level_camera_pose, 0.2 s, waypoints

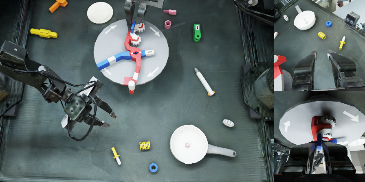R -15 621 415, -17 79 -59, 96 0 -28, 8. L -78 658 140, 72 58 -37, -58 23 -78, 21. Camera 776, 0 95 33, 100 0 0
R496655354483579441596500472008 L480665285572558463442523422021

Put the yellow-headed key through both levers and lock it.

R496655354483579441596500472000 L479676274553554435419512443020
